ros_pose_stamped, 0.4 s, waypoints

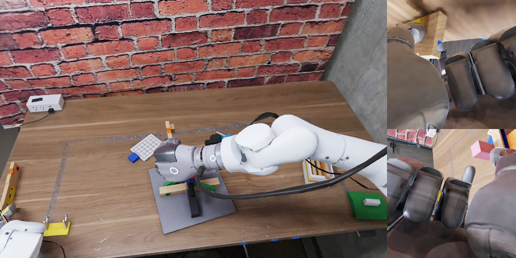R 462 64 272, 86 9 -51, 7 -100 -5, 27, tips -57 -147 230, -54 -181 230, -26 -147 133, -5 -150 127, 11 -158 120. L 507 627 27, 48 5 -87, -10 100 0, 10, tips -67 158 213, -67 176 214, -34 149 119, -14 153 120, 4 157 115. Camera 41 66 873, 64 -10 -76, -15 -99 0
right_pose: {position: {x: 0.4623, y: 0.0636, z: 0.2720}, orientation: {x: -0.868, y: -0.018, z: -0.494, w: 0.041}}
right_gripper: {position: 0.0268}
right_thumb: {thumb_x: -0.0570, thumb_y: -0.1471, thumb_z: 0.2300}
right_index: {index_x: -0.0538, index_y: -0.1805, index_z: 0.2298}
right_middle: {middle_x: -0.0262, middle_y: -0.1472, middle_z: 0.1325}
right_ring: {ring_x: -0.0051, ring_y: -0.1500, ring_z: 0.1270}
right_little: {little_x: 0.0114, little_y: -0.1582, little_z: 0.1204}
left_pose: {position: {x: 0.5065, y: 0.6265, z: 0.0268}, orientation: {x: -0.048, y: 0.967, z: 0.012, w: 0.251}}
left_gripper: {position: 0.0102}
left_thumb: {thumb_x: -0.0674, thumb_y: 0.1582, thumb_z: 0.2129}
left_index: {index_x: -0.0674, index_y: 0.1761, index_z: 0.2137}
left_middle: {middle_x: -0.0338, middle_y: 0.1493, middle_z: 0.1194}
left_ring: {ring_x: -0.0143, ring_y: 0.1531, ring_z: 0.1195}
left_little: {little_x: 0.0038, little_y: 0.1571, little_z: 0.1147}

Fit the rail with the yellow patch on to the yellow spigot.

right_pose: {position: {x: 0.4616, y: 0.0642, z: 0.2713}, orientation: {x: -0.869, y: -0.013, z: -0.493, w: 0.045}}
right_gripper: {position: 0.0293}
right_thumb: {thumb_x: -0.0570, thumb_y: -0.1472, thumb_z: 0.2299}
right_index: {index_x: -0.0534, index_y: -0.1796, index_z: 0.2295}
right_middle: {middle_x: -0.0262, middle_y: -0.1472, middle_z: 0.1324}
right_ring: {ring_x: -0.0051, ring_y: -0.1499, ring_z: 0.1271}
left_pose: {position: {x: 0.4713, y: 0.5905, z: 0.0769}, orientation: {x: -0.040, y: 0.965, z: 0.010, w: 0.260}}
left_gripper: {position: 0.0000}
left_thumb: {thumb_x: -0.0674, thumb_y: 0.1581, thumb_z: 0.2130}
left_middle: {middle_x: -0.0338, middle_y: 0.1492, middle_z: 0.1195}
left_little: {little_x: 0.0038, little_y: 0.1572, little_z: 0.1146}
